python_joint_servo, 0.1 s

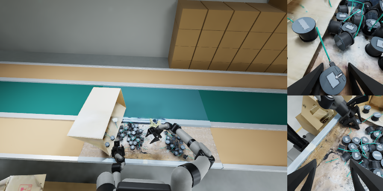R joints -43 40 -55 -83 17 -17 -80, 399 -36 146, -43 65 -63, 83 55 0, 61. L joints 46 6 1 -137 -3 33 2, 389 211 13, 84 12 -52, 15 -99 1, 45. Camera -71 9 1165, 68 1 -74, 4 -100 2
right.servo_j([-0.757, 0.690, -0.955, -1.446, 0.302, -0.291, -1.401])
right.gripper.move(0.061)
left.servo_j([0.805, 0.106, 0.011, -2.397, -0.059, 0.571, 0.034])
left.gripper.move(0.045)

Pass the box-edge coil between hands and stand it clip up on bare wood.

right.gripper.move(0.060)
left.servo_j([0.817, 0.103, 0.010, -2.419, -0.062, 0.601, 0.048])
left.gripper.move(0.044)
